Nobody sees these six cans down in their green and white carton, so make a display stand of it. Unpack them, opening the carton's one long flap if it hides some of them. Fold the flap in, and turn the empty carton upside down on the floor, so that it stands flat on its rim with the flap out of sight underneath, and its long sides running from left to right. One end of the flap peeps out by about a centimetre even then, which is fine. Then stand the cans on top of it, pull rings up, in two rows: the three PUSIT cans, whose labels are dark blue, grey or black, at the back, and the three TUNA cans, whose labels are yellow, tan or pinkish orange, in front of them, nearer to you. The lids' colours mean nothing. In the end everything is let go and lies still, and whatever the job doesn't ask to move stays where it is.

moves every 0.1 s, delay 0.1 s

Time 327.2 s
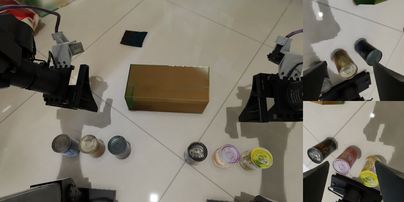C564 R558609289470590533595528511076 L449609298541588524590465473076

R519506466501513476500 L454505465508484530500
R520505467501513476500 L453505465508483530500
R520505473502514475500 L457506471508483530500
R519506478502514475500 L460506476508483530500
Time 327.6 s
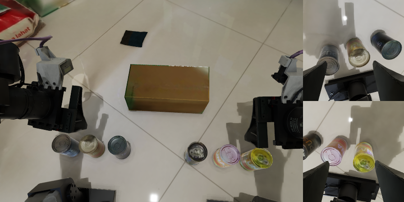C564 R560609278494591541600505503076 L442609288518591538597489481076

R518514480500513486500 L463513478504485520500
R519519481499512496500 L465520478501487509500
R514521486498508502500 L471523483498490503500
R507520491498503505500 L481522488497496500500
